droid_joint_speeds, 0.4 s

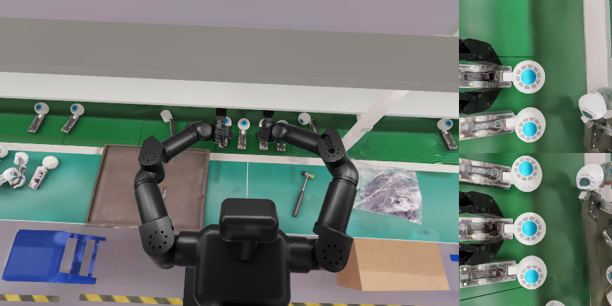R joints -96 -25 125 -76 -152 15 -43, 585 -132 27, 34 -2 -94, -7 -100 0, 43. L joints -79 27 -92 -70 130 36 54, 589 80 25, 34 -2 -94, -8 -100 0, 43. Camera -33 44 1276, 39 0 -92, 3 -100 1

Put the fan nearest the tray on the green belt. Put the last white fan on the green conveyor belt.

[0.02, 0.01, 0.01, 0.01, 0.01, -0.01, 0.01, 0.73, 0.03, 0.00, 0.00, 0.00, -0.02, -0.03, -0.01, 0.73]
